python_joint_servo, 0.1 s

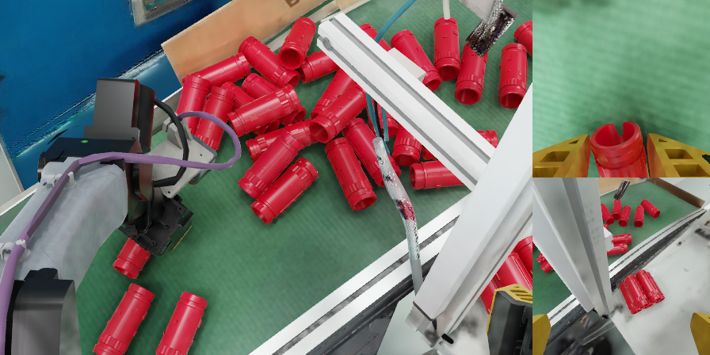R joints -19 51 65 -49 -16 -10, 267 -212 311, 84 -1 -54, -2 -100 -1, 93. L joints 0 120 86 -36 3 35, 467 154 35, 33 -6 -94, -56 -82 -14, 35. Camera 76 4 777, 52 3 -85, 5 -100 0
right.servo_j([-0.335, 0.883, 1.132, -0.848, -0.274, -0.168])
right.gripper.move(0.093)
left.servo_j([-0.008, 2.103, 1.500, -0.635, 0.056, 0.609])
left.gripper.move(0.035)

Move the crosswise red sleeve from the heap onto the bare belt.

left.servo_j([-0.007, 2.103, 1.499, -0.634, 0.059, 0.609])
left.gripper.move(0.018)
